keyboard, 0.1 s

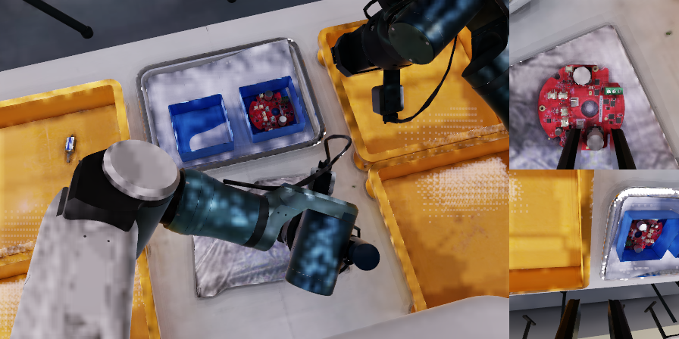R 171 689 459, -23 92 32, -95 -13 -30, 27. L 92 838 208, 1 95 32, 97 7 -24, 27. Camera 875, 0 94 35, 100 0 0

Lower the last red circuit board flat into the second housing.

L> f1 s1 x26
